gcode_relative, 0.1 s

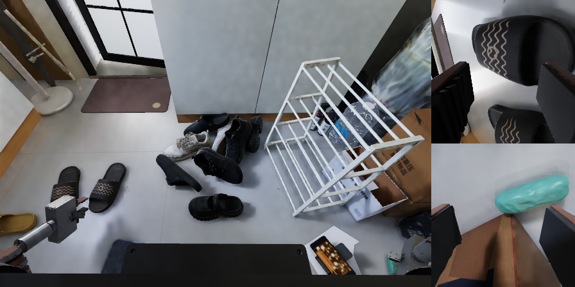R 232 -682 79, -16 -17 -97, 78 -62 -2, 53. L 454 557 127, 75 -14 -64, -63 12 -76, 41. Base. Camera 153 -1 970, 59 1 -81, 0 -100 0

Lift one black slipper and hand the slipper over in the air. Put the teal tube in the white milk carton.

T1 G91 G1 X6.2 Y-3.6 Z4.5 A-0.4 B0.4 C-6.8 S53.6
T2 G91 G1 X0.0 Y0.0 Z0.0 A0.0 B0.0 C0.0 S40.1
